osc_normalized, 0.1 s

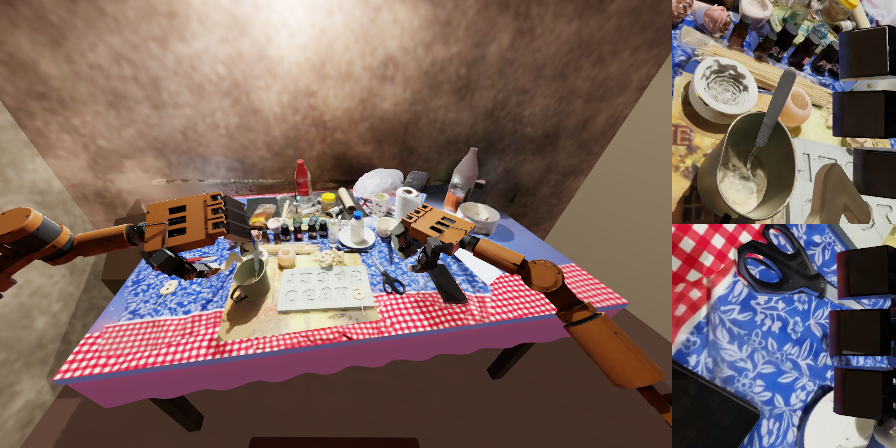R 593 -238 136, -13 -3 -99, -97 20 12, 42, tips -133 -54 130, -144 -102 127, -120 -130 127, -97 -155 115. L 522 290 217, 31 10 -94, 87 -44 24, 47, tips -131 59 130, -150 121 126, -115 139 127, -91 163 116. Base. Camera 82 -1 637, 82 0 -57, 0 -100 1

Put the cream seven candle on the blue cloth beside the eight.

[0.000, 0.000, 0.000, 0.000, 0.000, 0.000, 0.28, 0.000, 0.000, 0.000, 0.000, 0.000, 0.000, 0.000, 0.000, 0.000, 0.000, 0.000, 0.000, 0.132, 0.190, -0.153, -0.013, 0.039, 0.174, 0.25, 0.000, 0.000, 0.000, 0.000, 0.000, 0.000, 0.000, 0.000, 0.000, 0.000, 0.000, 0.000, 0.000, 0.000, 0.000]
